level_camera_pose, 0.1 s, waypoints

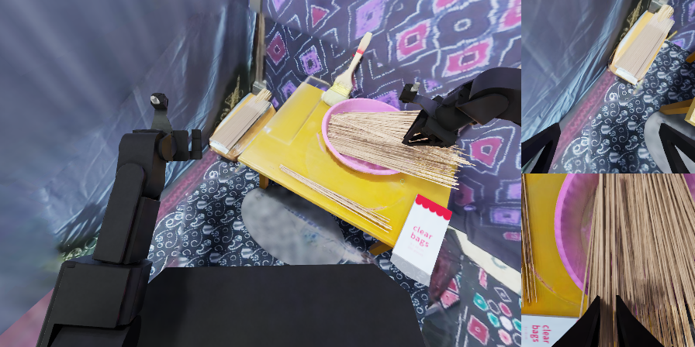R 347 428 341, -25 95 16, 52 -1 85, 14. L -206 463 358, -1 75 66, 100 0 1, 99. Base. Camera 805, 0 86 50, 100 0 0
R587607335475595516552499585014 L449616339499575566600500501099 B500500500

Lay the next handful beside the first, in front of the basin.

R572611326470592523557498582010 L448616339498575566600501501100 B500500499
